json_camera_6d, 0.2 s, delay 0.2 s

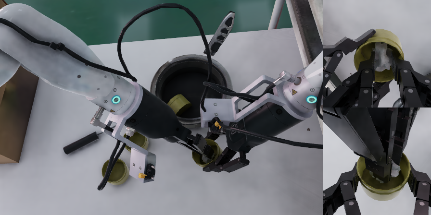R 101 108 616, -45 50 74, 3 -82 57, 61. L 96 98 611, 64 45 62, -64 -14 76, 21. Camera 701, -15 -45 -88
{"right": {"position": [0.101, 0.108, 0.616], "rotation": [-0.894, -0.280, -0.351, 0.033, -0.821, 0.570], "gripper": 0.061}, "left": {"position": [0.096, 0.098, 0.611], "rotation": [-0.427, 0.883, -0.195, -0.636, -0.141, 0.759], "gripper": 0.021}}

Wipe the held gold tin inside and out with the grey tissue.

{"right": {"position": [0.103, 0.107, 0.618], "rotation": [-0.894, -0.279, -0.349, 0.035, -0.823, 0.568], "gripper": 0.050}, "left": {"position": [0.099, 0.099, 0.610], "rotation": [0.181, 0.692, -0.699, -0.741, 0.563, 0.365], "gripper": 0.010}}
